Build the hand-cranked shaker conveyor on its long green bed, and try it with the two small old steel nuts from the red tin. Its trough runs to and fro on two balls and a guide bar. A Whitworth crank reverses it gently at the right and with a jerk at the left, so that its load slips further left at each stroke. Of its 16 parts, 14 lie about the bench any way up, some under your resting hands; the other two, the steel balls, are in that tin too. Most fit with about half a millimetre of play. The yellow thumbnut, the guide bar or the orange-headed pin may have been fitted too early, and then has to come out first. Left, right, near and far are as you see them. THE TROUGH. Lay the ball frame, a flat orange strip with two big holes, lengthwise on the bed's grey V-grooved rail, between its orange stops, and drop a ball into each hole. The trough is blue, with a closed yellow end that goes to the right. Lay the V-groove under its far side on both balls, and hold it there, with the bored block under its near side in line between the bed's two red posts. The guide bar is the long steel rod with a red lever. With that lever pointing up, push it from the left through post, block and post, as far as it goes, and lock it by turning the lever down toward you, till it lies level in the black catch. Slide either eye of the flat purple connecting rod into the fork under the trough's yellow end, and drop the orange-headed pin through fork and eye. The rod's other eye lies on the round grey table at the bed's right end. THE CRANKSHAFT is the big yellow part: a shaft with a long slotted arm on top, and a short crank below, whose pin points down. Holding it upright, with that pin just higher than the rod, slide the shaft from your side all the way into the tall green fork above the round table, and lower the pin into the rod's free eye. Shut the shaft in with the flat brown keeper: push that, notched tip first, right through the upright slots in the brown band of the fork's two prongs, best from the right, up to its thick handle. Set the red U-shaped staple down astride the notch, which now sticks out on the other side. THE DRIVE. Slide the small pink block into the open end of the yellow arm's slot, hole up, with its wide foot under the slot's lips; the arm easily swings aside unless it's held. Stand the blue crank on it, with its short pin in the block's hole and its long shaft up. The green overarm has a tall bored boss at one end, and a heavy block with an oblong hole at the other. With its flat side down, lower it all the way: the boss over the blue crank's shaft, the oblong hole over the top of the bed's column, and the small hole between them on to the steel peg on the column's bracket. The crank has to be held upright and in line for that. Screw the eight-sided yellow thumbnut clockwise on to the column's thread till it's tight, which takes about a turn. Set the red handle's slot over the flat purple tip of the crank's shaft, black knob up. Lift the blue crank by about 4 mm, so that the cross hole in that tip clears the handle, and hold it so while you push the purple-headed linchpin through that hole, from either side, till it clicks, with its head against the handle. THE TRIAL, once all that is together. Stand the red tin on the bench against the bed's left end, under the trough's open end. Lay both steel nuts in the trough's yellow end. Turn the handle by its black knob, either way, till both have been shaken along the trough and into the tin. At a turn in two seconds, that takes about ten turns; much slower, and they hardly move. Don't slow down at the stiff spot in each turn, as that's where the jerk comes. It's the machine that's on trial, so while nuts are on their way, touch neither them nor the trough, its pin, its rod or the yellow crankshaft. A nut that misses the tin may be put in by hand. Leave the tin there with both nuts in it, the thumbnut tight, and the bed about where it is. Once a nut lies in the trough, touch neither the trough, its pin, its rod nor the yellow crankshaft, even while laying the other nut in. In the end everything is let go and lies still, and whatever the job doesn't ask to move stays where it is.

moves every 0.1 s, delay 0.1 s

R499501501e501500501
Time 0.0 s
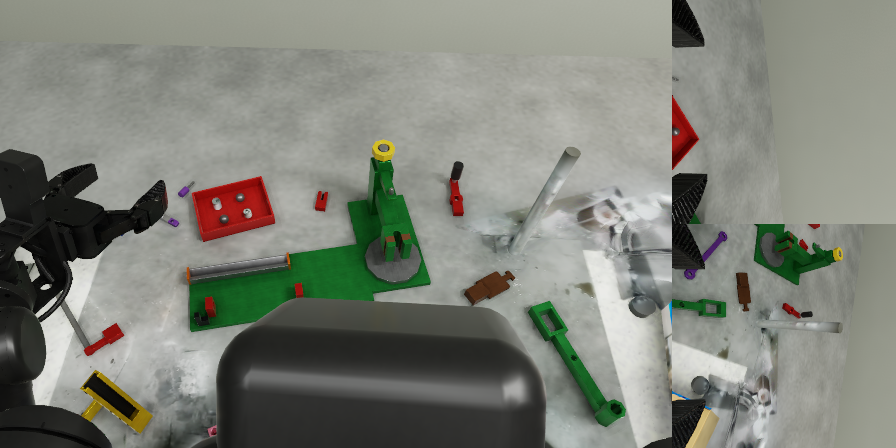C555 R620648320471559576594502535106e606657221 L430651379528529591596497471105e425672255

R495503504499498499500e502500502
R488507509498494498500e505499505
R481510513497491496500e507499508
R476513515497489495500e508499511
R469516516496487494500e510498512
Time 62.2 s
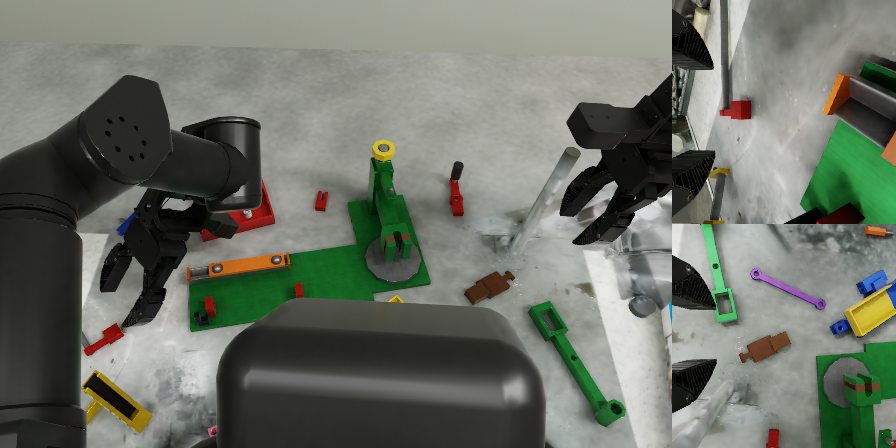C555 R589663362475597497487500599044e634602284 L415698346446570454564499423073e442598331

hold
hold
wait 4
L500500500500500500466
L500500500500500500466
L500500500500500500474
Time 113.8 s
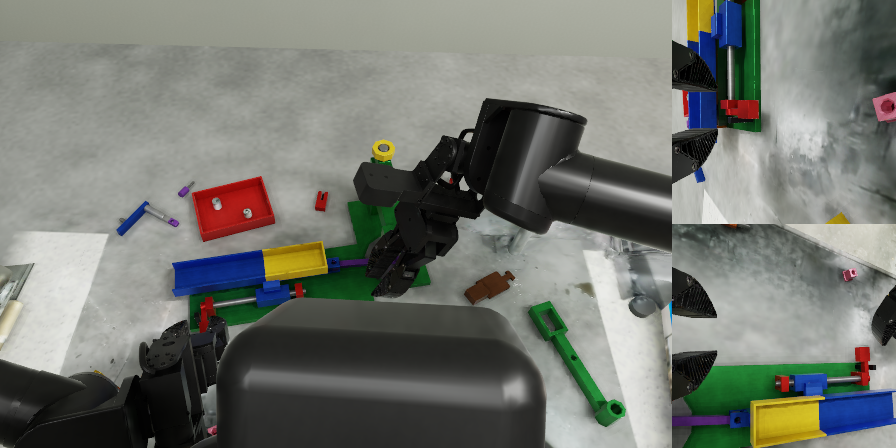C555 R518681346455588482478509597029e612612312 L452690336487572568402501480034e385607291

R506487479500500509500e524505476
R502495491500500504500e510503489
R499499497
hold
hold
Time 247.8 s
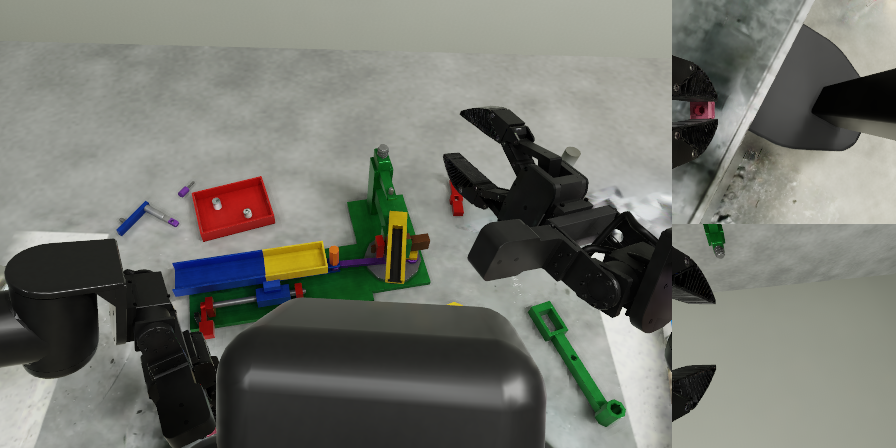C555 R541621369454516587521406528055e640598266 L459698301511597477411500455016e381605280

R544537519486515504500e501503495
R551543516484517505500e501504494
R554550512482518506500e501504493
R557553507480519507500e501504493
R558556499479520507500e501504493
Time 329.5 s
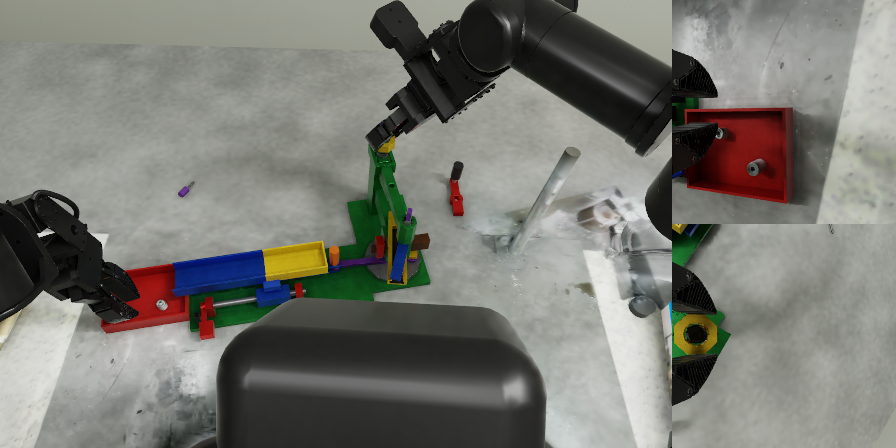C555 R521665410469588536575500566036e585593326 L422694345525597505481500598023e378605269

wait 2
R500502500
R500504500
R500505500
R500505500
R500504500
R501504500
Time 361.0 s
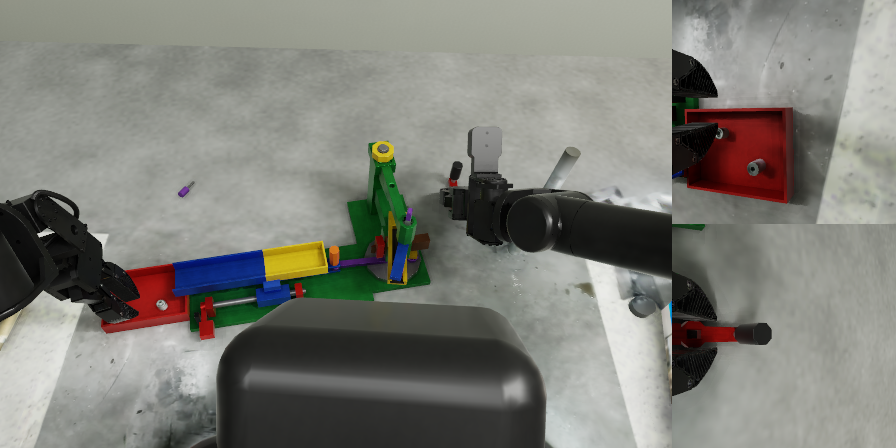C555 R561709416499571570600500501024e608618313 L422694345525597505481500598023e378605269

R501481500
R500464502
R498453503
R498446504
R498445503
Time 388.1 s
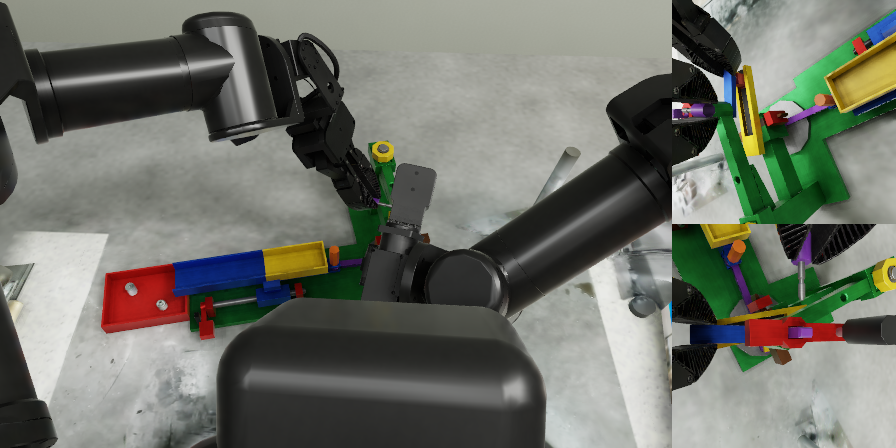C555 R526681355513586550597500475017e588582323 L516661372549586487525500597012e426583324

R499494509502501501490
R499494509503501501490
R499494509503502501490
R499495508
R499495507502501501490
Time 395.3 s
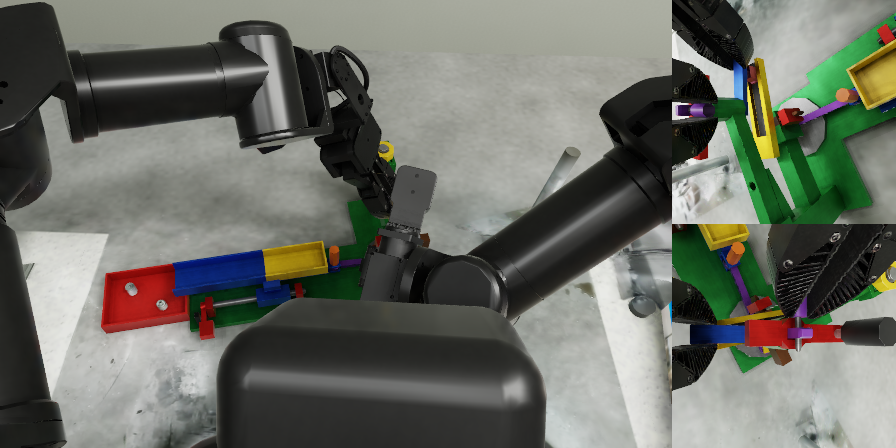C555 R526681355512585551597502474017e587582323 L525664371548587487526500597012e433584327

R500501498 L503500499
R500501498 L503501499
R500501498 L503500499
R500501498 L503500499
R500501498 L503500499
R500501498 L503501499
R500501498500500499520 L503501499499501500522
R500501498500500499520 L503500499499501500522
R500501499500500500517 L502501499500500500518
R501500502500501500507 L499500501500499500507
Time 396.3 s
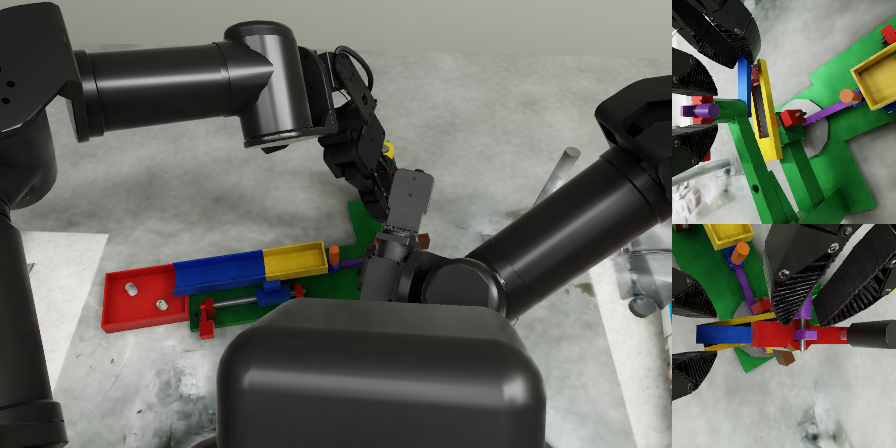C555 R526682354513585551597501475034e586582323 L526664371548587487527500596031e434584327

hold
R500499502
hold
hold
R498489496 L495494502
R497480491501500501500 L490487503
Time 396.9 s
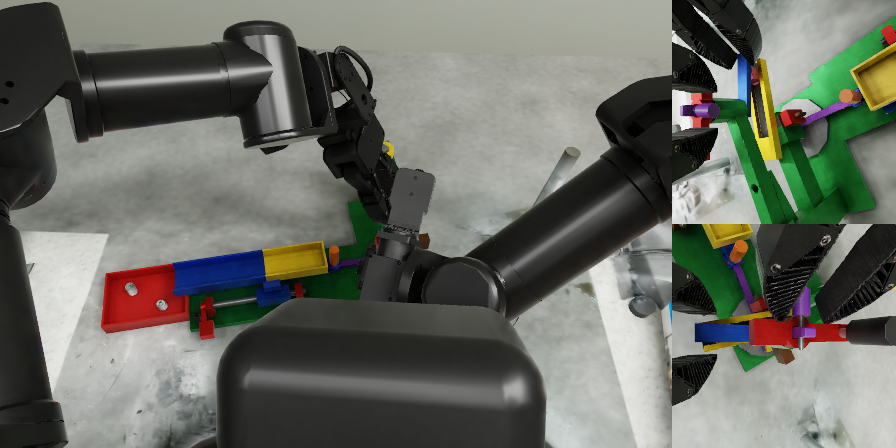C555 R526681354514585550596500474036e587582323 L525664370548587486526501596032e433584327

R496466491 L488478504
R498458492 L489472504
R497453497 L494469502
R497454500 L498468502
R498472502 L500480501
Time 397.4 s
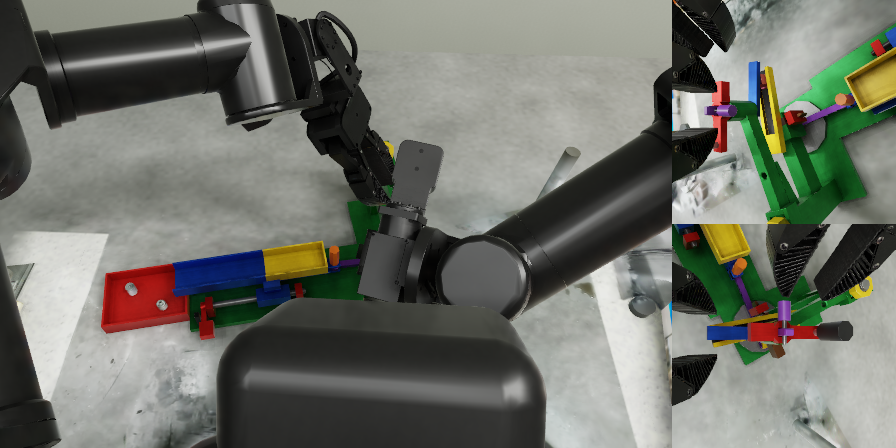C555 R525664350513585550596501473036e591574319 L521653371548587486526501596032e430580325

R498488502 L500492502
hold
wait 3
L491502504502499501500e495499498
L466511514505498504500e483499493
L433524525508498507500e469500487
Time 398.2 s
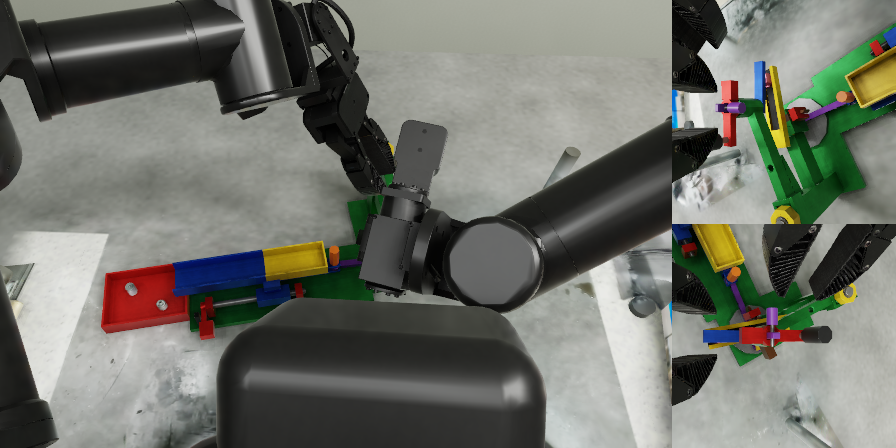C555 R525659351512585551596502474036e593571317 L518650373547587489526499597032e427578323

L403536526508497510500e457502479
L382545516507497512500e449505472
L374552497504499512500e446509464
L377557474501501511500e447513459
L391560454497503508500e451517456
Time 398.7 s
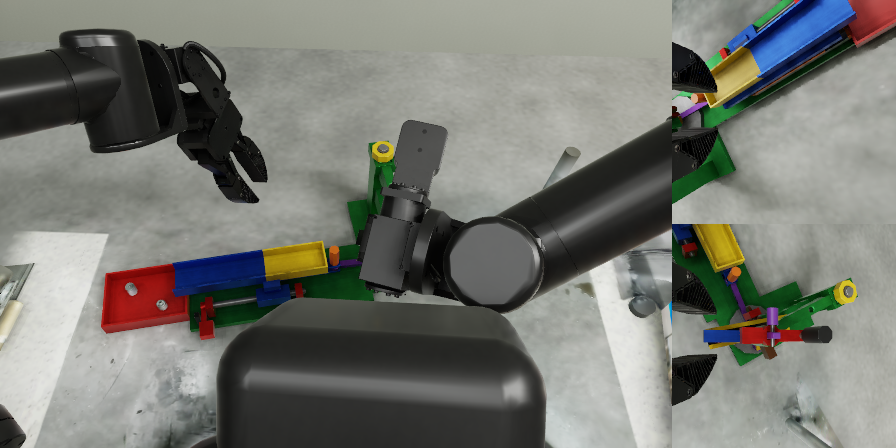C555 R525659351512585551597502474036e593571317 L458673380529596502525490596032e404581309

L413558441494504505500e459519457
L437552437493504502500e468519461
L461540445494504500500e477516469
L481524464496503499500e487511481
L495509486e495504492
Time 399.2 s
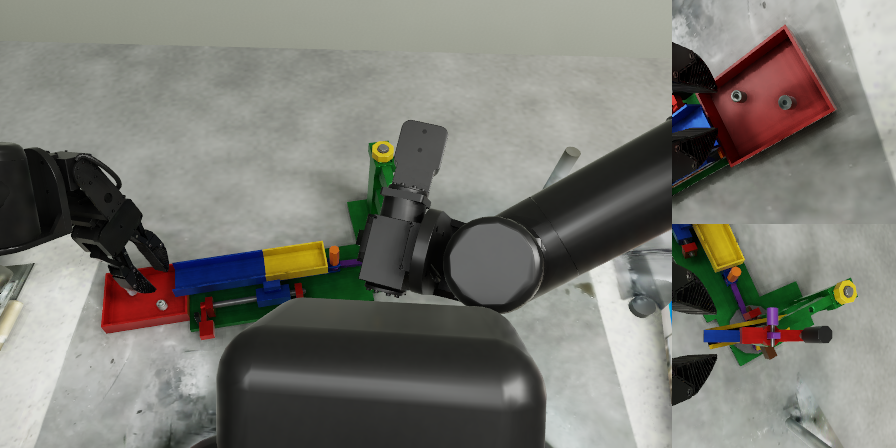C555 R525659351512585551597502474036e593571317 L428696355524597492532500595032e388589293

L500501497
hold
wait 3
L500510501500500500491
L498521501500500500491
L498528499500500501493
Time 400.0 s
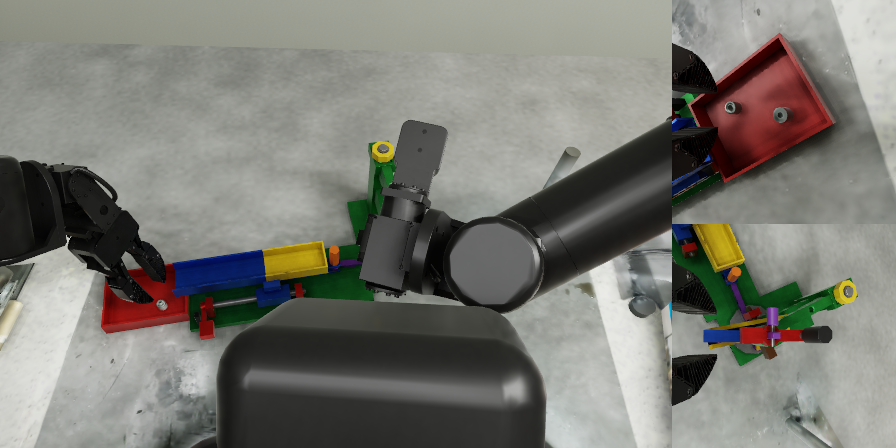C555 R525659351512585551597502474036e593571317 L428700355525596492532500595026e387591293

L500528498
L502521498
L502517498
L502509500499500500482
L501504499499500500482
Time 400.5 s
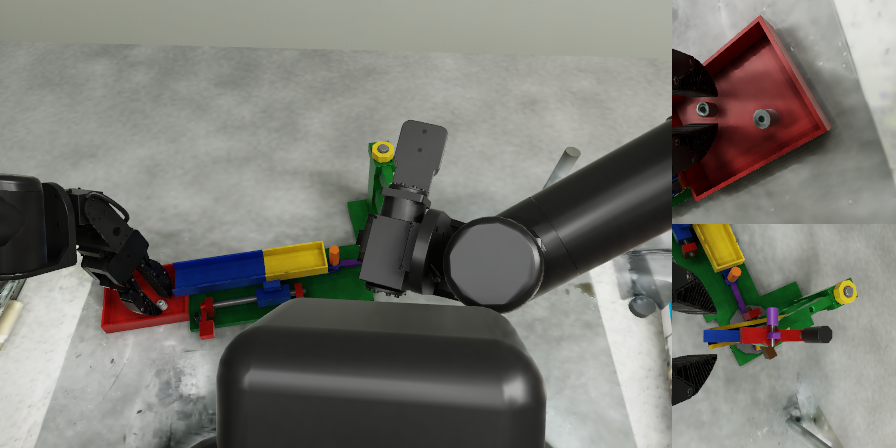C555 R525659351512585551597502474036e593571317 L428709354524597492532500595022e389593297

L500501500500500500488
L500501500500500500493
L500501500500500500493
L500500500500500500493
L500491500
L500481500
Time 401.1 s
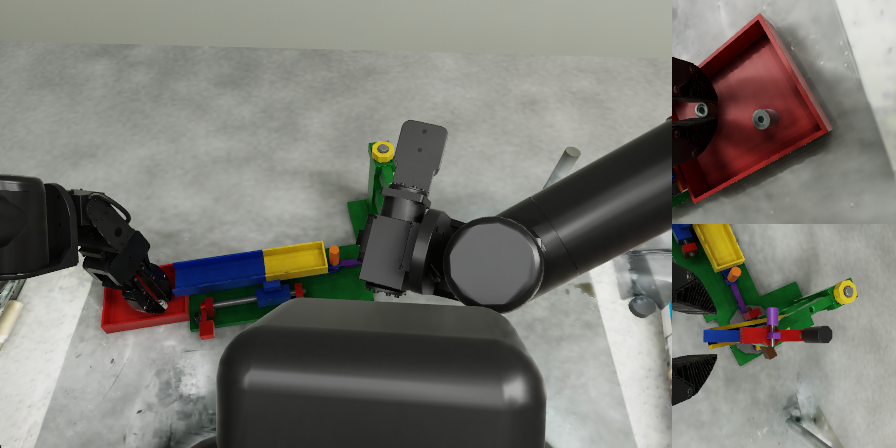C555 R525659351512585551597502474036e593571317 L428709354524597491532501595014e389592296

L500467501
L500458502
L500455503
L501456503
L501474502
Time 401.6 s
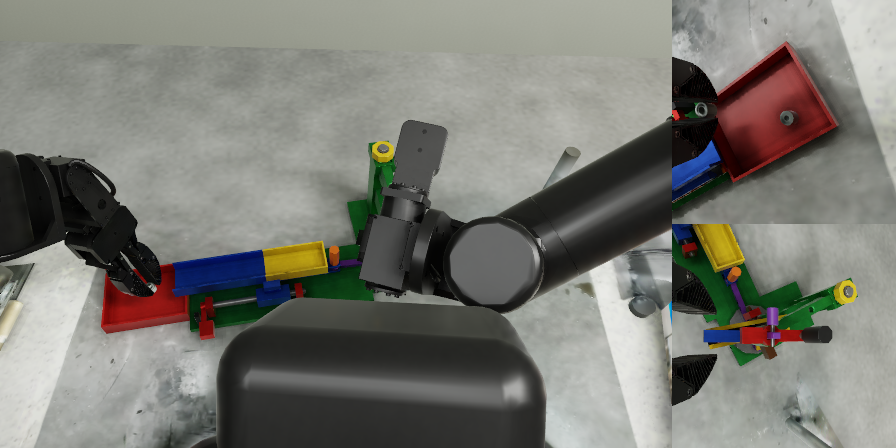C555 R525659351512585551597502474036e593571317 L428690354524597491532501595014e386589290

L501490502
hold
hold
hold
L500499503500502501490e502498504
L500497511501506503490e508494514
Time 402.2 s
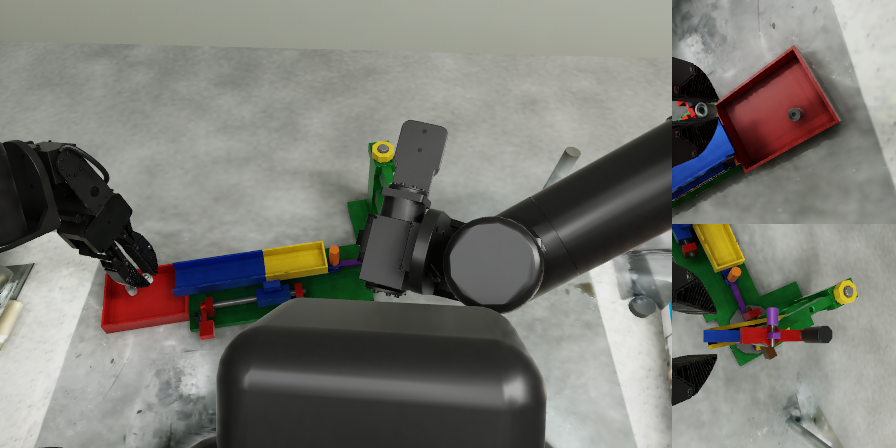C555 R525659351512585551597502474036e593571317 L428687354524597491533500594014e386587289

L503494522501513505490e517489528
L511493531501519506490e527487541
L524494537501524506490e538490550
L541497537500529505490e547497555
L559501533499533503490e556506556
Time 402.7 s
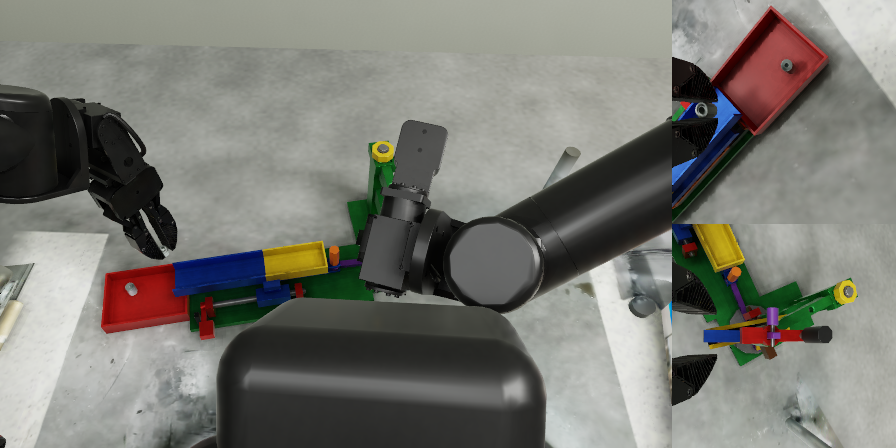C555 R525659351512585551597502474036e593571317 L436684367513598487560503580014e399584305

L574507524498534500490e562515552
L582512512497533498490e563521545
L582515501496531496490e561526535
L575514493496526495490e554526525
L559512490497519496490e541521516
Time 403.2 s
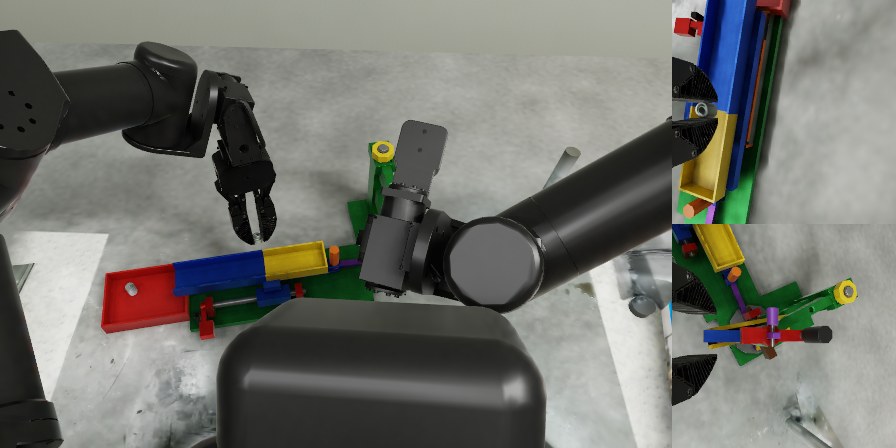C555 R525659351512585551597502474036e593571317 L473687373505597478594503533014e428590327

L536508492498512497490e525514508
L514503497499505499490e510506503
L502501501
hold
hold
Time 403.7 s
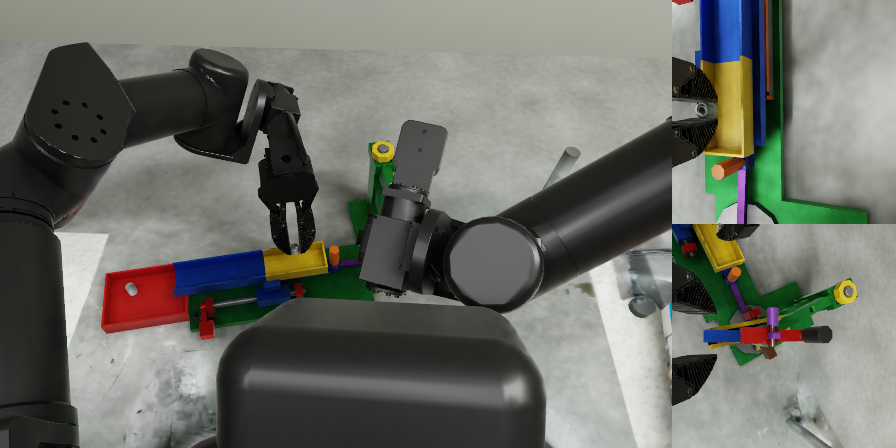C555 R525659351512585551597502474036e593571317 L486690371504597475598501519014e439596330

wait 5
L500510499
L500521499
L500523499
L499520499
L499511500500500500514
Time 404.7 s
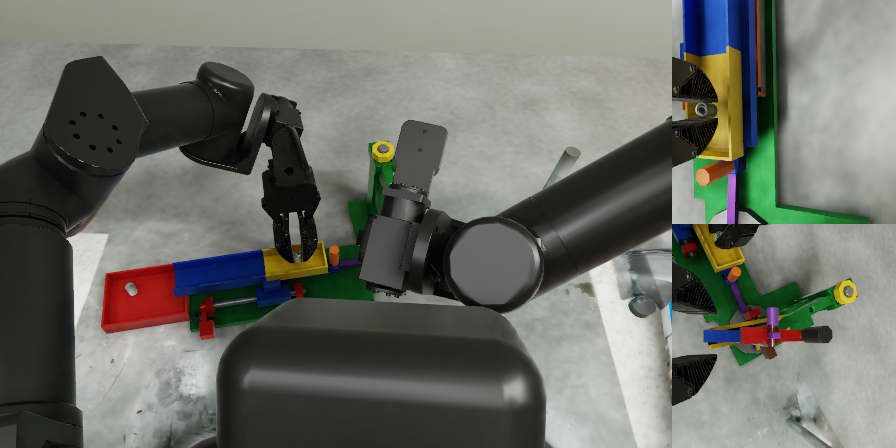C555 R525659351512585551597502474036e593571317 L486697371504597475598500519014e440600331

L499504499500500500513
L499500500500500500511
hold
hold
hold
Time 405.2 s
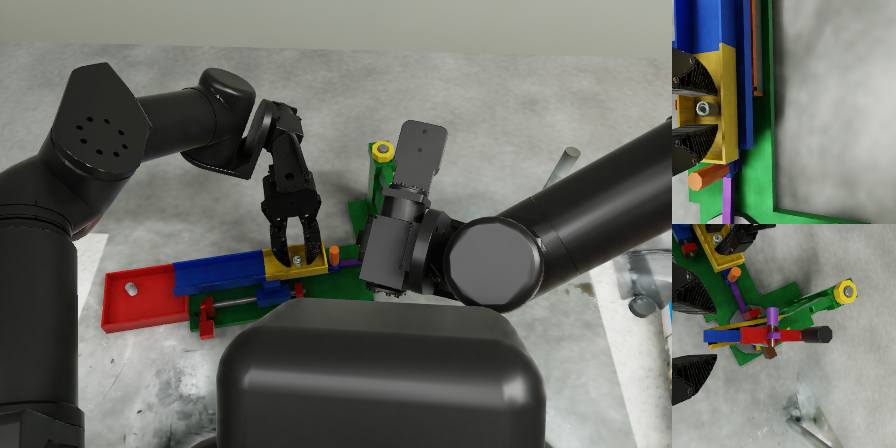C555 R525659351512585551597502474036e593571317 L486699370504597475598500519026e441601331

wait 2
L500493503
L499486504
L499477507
L500471507
L501468505
L501468503
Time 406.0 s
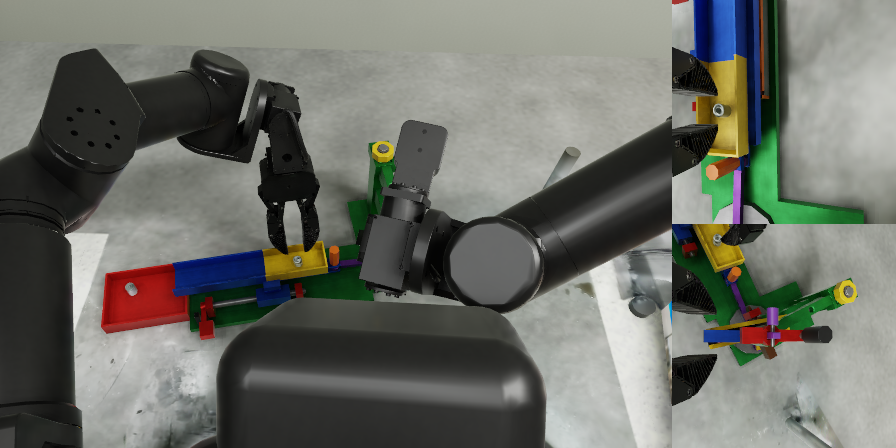C555 R525659351512585551597502474036e593571317 L485689372504597474598501519026e440598331

L501481501
L501493501
hold
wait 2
L491501501500498500500e493499498
L466504505501493501500e479497495
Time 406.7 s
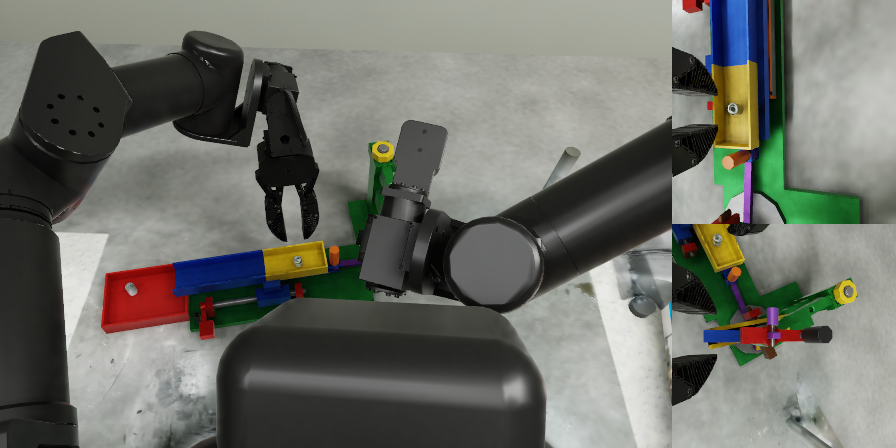C555 R525659351512585551597502474036e593571317 L485683373504597475598501519026e437594329

L433508508502487502500e461495488
L406511505502482502500e448496481
L393515494501480502500e441497473
L391518481500479501500e440500466
L402520470499479499500e445503462
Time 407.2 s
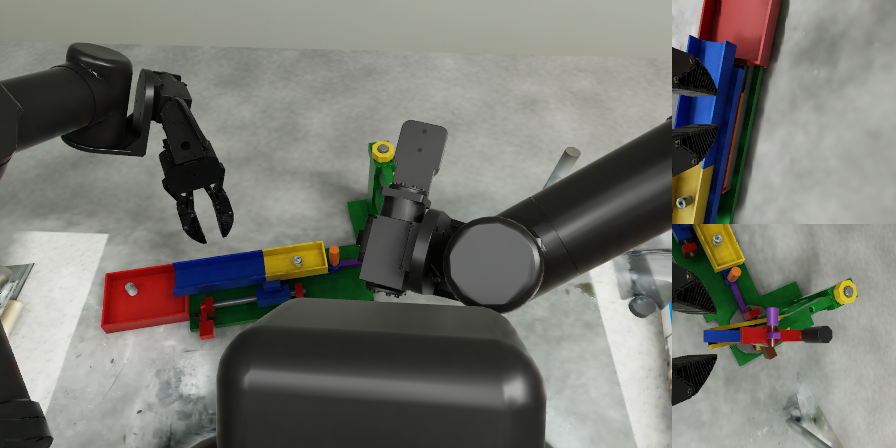C555 R525659351512585551597502474036e593571317 L446688374509597479589501545026e416592321

L419520464498481498500e453505462
L441518466498486498500e466505468
L466512477499492499500e480503479
L488504490e492501491
hold
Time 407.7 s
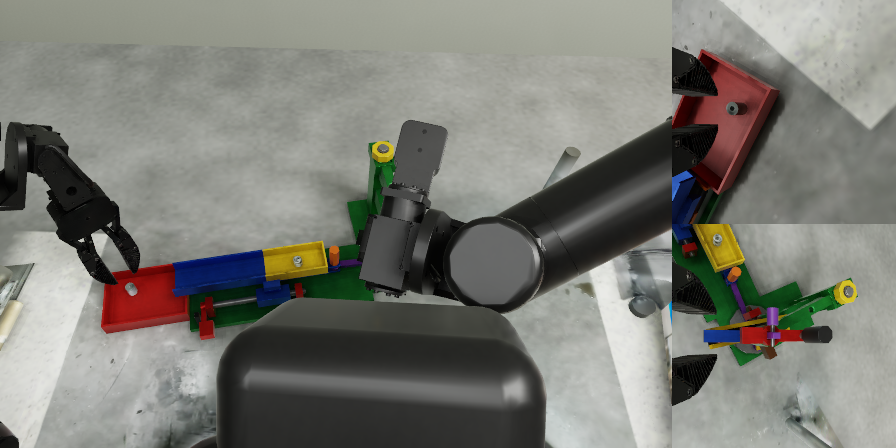C555 R525659351512585551597502474036e593571317 L414696361516597480576501566026e397594307

hold
hold
hold
L502510498500500500507
L504521496500500500507
L505528493499500500505
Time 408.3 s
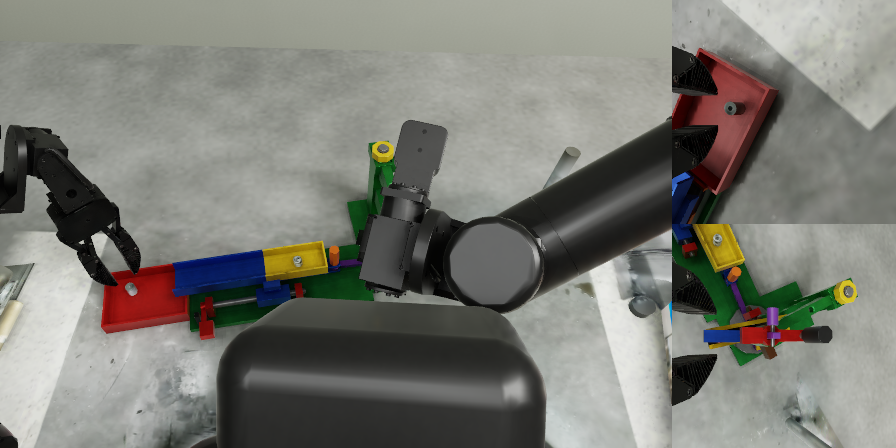C555 R525659351512585551597502474036e593571317 L414698361516597481575500566029e397595307

L506528493
L505522495
L503517495e507501508
L502509498500500500474e506498506
L498503498500500501474
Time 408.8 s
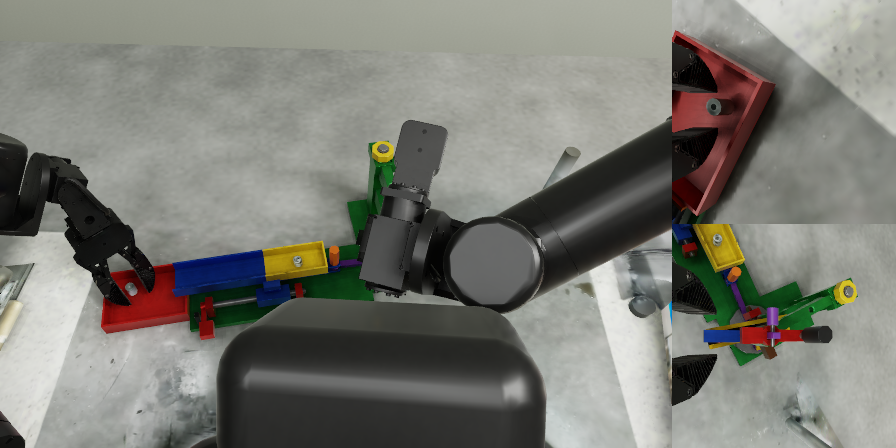C555 R525659351512585551597502474036e593571317 L417709359517597481575500566029e399598309

L499500500500500500481
L500500500500500500493
L499501500500500500493
L500501499499500500493
L500491499
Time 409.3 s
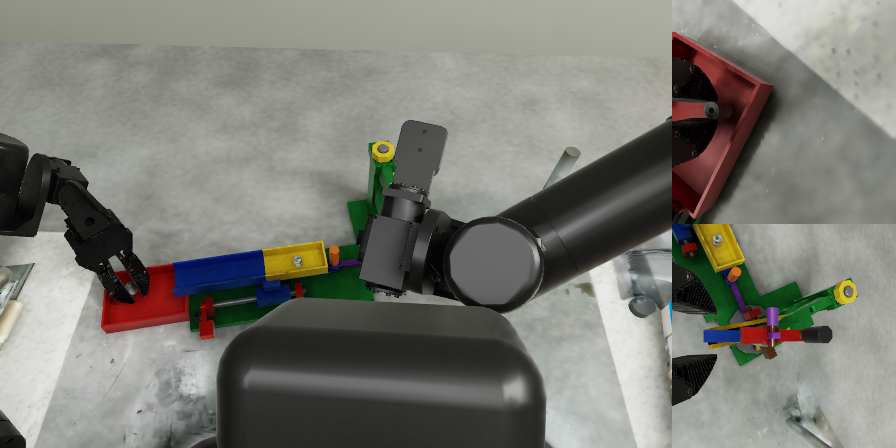C555 R525659351512585551597502474036e593571317 L416709359517597481575500566014e399597309

L500481500
L501466502
L500458501
L501455502
L501457502e496475488
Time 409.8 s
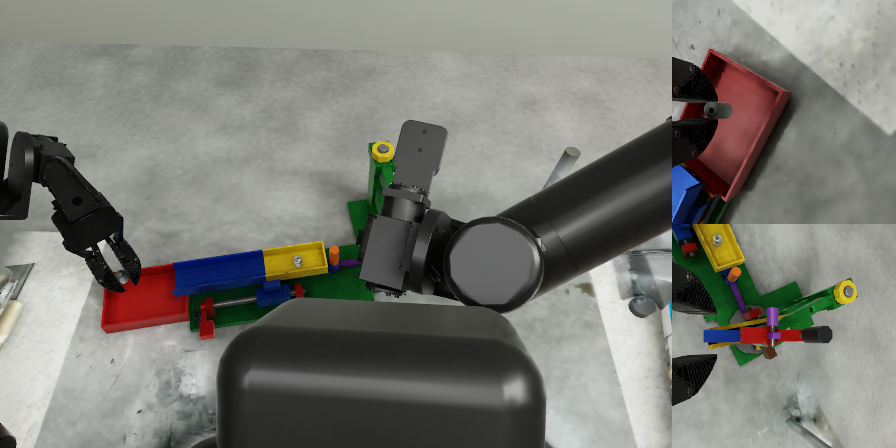C555 R525659351512585551597502474036e593571317 L416696358516596479575501566014e397591306

L501474502e500483494
L499491502
hold
hold
hold
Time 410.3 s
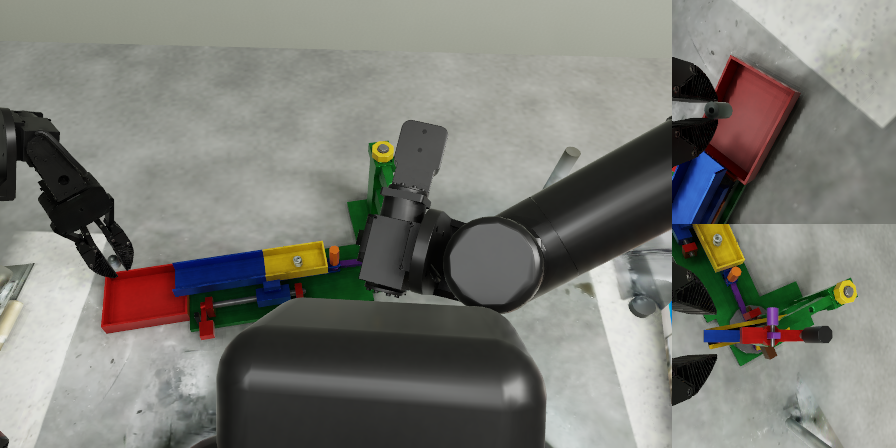C555 R525659351512585551597502474036e593571317 L416687358517597480575500566014e398585306

hold
L505499504501502501490e503498504
L520497513501507502490e515496516
L544495524501514503490e531495531
L569496531501520502490e546497542
L589501527501524501490e556502544
L600508516500524499490e561507540
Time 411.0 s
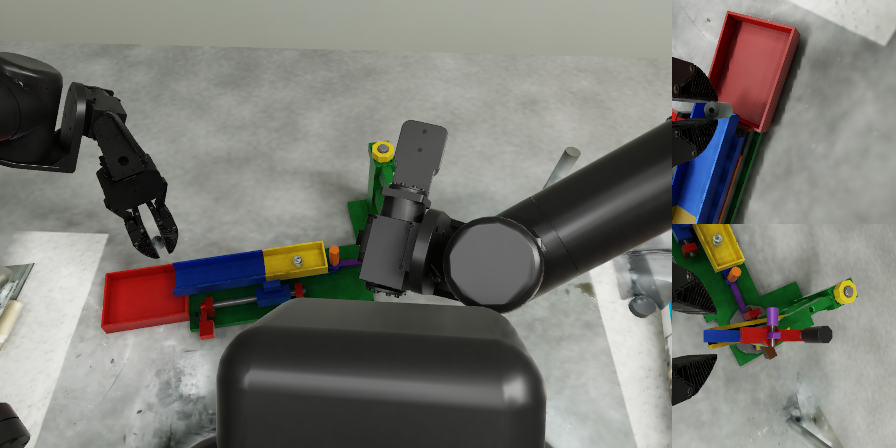C555 R525659351512585551597502474036e593571317 L437686368508597479588503548014e410584315

L600511503499523498490e559511533
L585511495498518497490e550512523
L555508493499512498490e532509513
L522504497500505499490e513504505
L504501500
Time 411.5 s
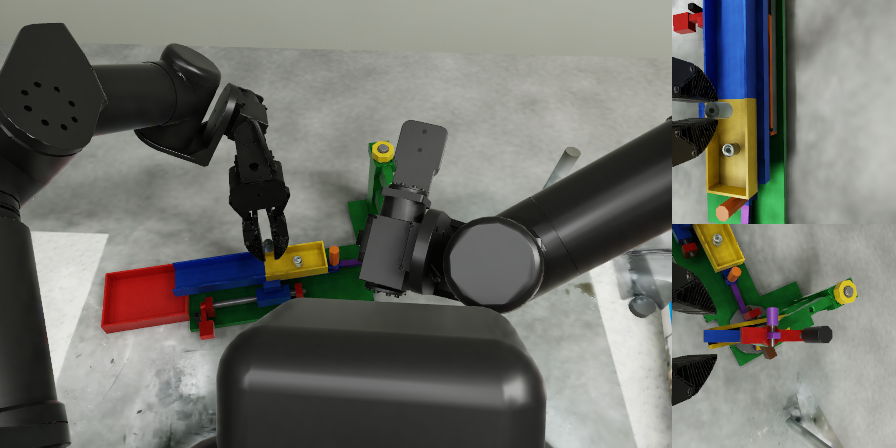C555 R525659351512585551597502474036e593571317 L476690367504597476598500519014e434588328

hold
hold
hold
L500510500
L500521500
L500523499
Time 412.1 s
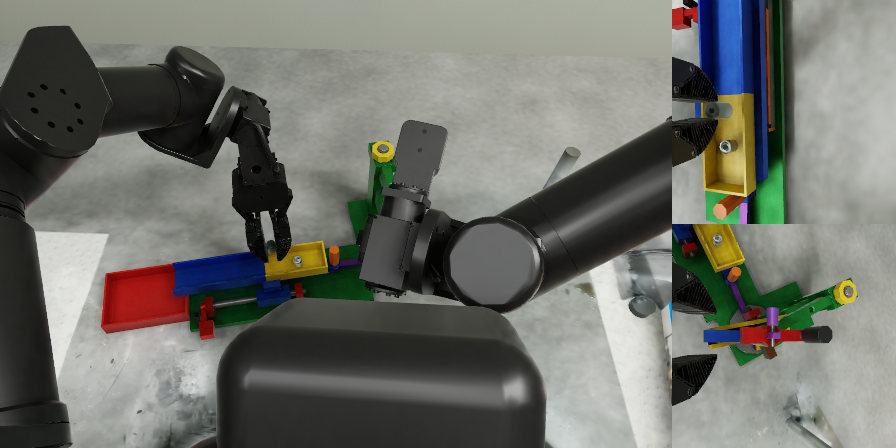C555 R525659351512585551597502474036e593571317 L476692368505597476598500519014e434589328

L500519500
L500510501500499500514
L500503500500499500513
L501499501500500500511
hold
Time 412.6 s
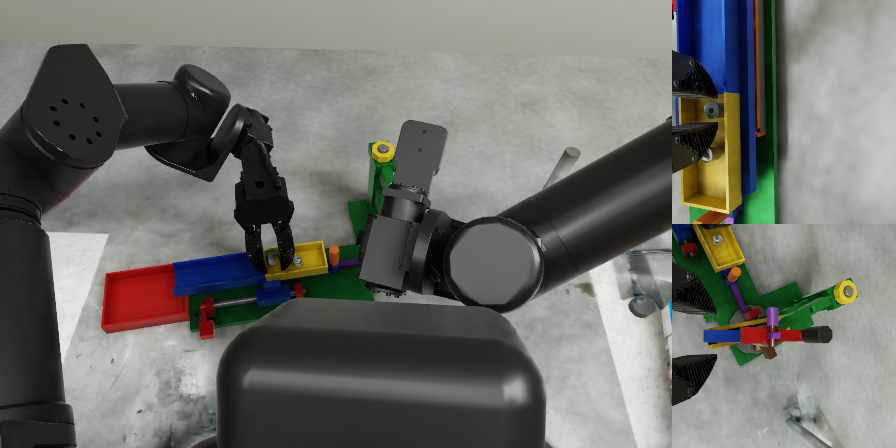C555 R525659351512585551597502474036e593571317 L476699367505597476598500519023e436594329

hold
hold
hold
L500493501
L499487503
L499476506
